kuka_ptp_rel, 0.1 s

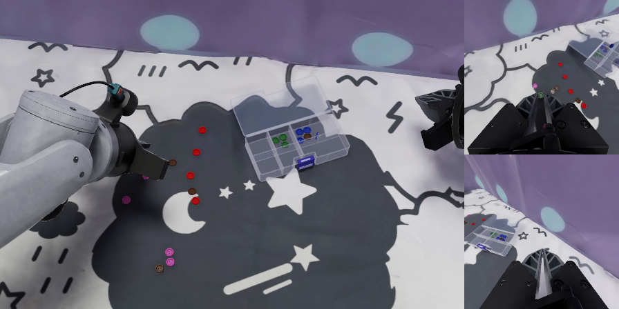R joints -35 -49 16 -39 56 5 37, 619 -275 73, 62 48 -62, 62 -79 0, 0. L joints 46 -57 -25 -80 -78 45 28, 535 99 39, 49 -18 -85, -36 -93 -2, 10. Camera 89 -54 842, 49 3 -87, 6 -100 0

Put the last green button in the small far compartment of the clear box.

L: PTP_REL {A1 -0.61, A2 -5.05, A3 0.10, A4 3.52, A5 -0.24, A6 -0.37, A7 2.35}
L: GRIP(0.0)
